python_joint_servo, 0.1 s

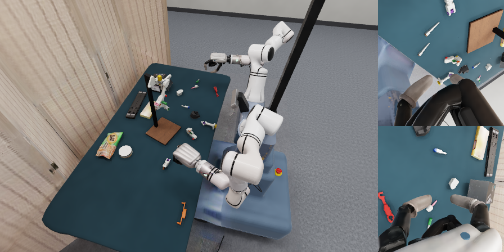R joints -30 -63 43 -105 -121 59 6, 283 -375 238, 49 30 -82, 84 9 53, 29, tips 14 94 120, 4 122 150, -8 77 94, -25 82 78, -43 76 77. L joints -21 -51 18 -107 104 94 16, 280 295 233, 14 -58 -80, 79 -42 44, 24, tips 18 95 116, 44 117 141, 34 76 79, 51 74 70, 61 81 51. Camera 133 785 1053, 15 -63 -76, -97 -24 0
right.servo_j([-0.524, -1.101, 0.742, -1.836, -2.108, 1.036, 0.111])
right.gripper.move(0.029)
right.move_thumb(0.014, 0.094, 0.120)
right.move_index(0.004, 0.122, 0.150)
right.move_middle(-0.008, 0.077, 0.094)
right.move_ring(-0.025, 0.082, 0.078)
right.move_little(-0.043, 0.076, 0.077)
left.servo_j([-0.361, -0.892, 0.314, -1.860, 1.811, 1.633, 0.287])
left.gripper.move(0.024)
left.move_thumb(0.018, 0.095, 0.116)
left.move_index(0.044, 0.117, 0.141)
left.move_middle(0.034, 0.076, 0.079)
left.move_ring(0.051, 0.074, 0.070)
left.move_little(0.061, 0.081, 0.051)

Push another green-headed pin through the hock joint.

right.gripper.move(0.037)
right.move_index(0.004, 0.121, 0.150)
left.servo_j([-0.440, -0.871, 0.319, -1.876, 1.897, 1.584, 0.341])
left.gripper.move(0.033)
left.move_thumb(0.019, 0.095, 0.116)
left.move_index(0.044, 0.118, 0.141)
